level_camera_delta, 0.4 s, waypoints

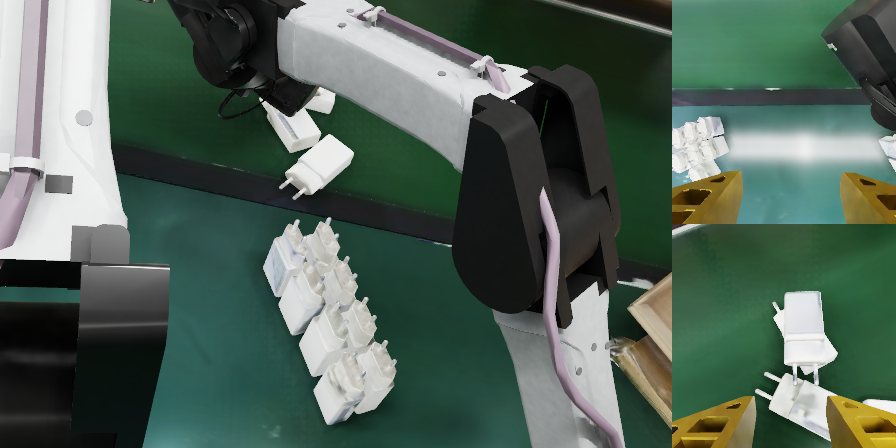R 121 603 624, 39 62 68, 85 5 -52, 34. L -59 396 458, 3 88 48, 100 0 -7, 47. Camera 704, 22 79 57, 96 -27 0

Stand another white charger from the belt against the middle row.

R508509499498501496499 L500500500500500500501
